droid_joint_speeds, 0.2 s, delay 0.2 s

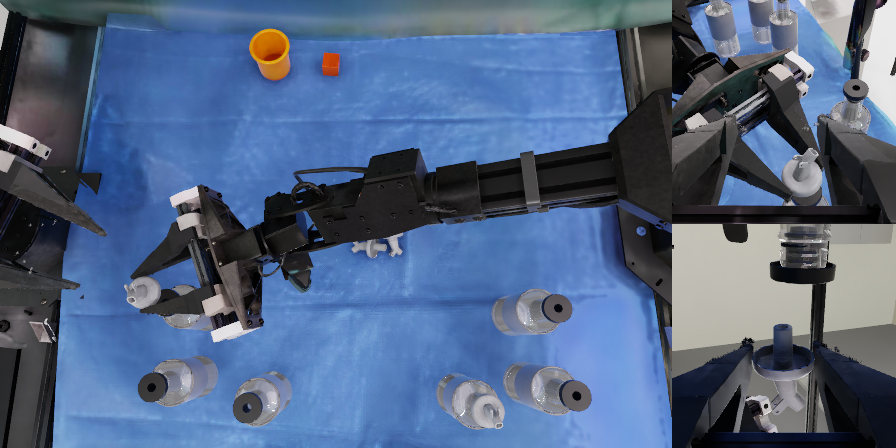R joints 1 37 -10 123 22 51, -95 214 200, -35 92 -20, -93 -36 -1, 30. L joints -9 -68 60 -23 28 27, -75 236 298, -32 -89 -33, -93 36 -6, 42. Camera -142 5 680, 24 4 -97, 1 -100 -4

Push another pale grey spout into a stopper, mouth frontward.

[0.01, 0.01, 0.05, 0.19, 0.03, -0.18, 1.00, 0.00, 0.00, 0.00, 0.00, 0.00, 0.00, 0.38]
